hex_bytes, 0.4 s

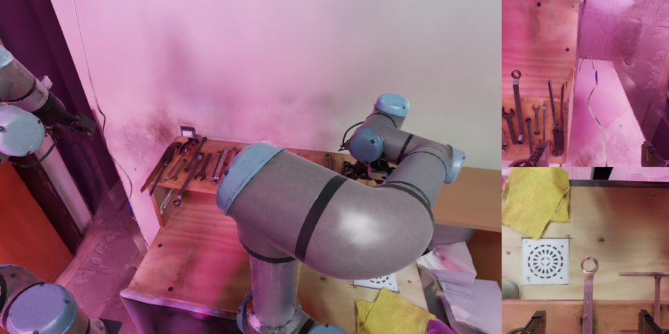R 336 647 669, -1 100 7, -98 -2 19, 88. L -471 453 687, 5 88 48, -99 -1 11, 88. Camera 1029, 0 63 77, 100 0 0

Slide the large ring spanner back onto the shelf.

8077FF80D80280A803000800800800800800800000
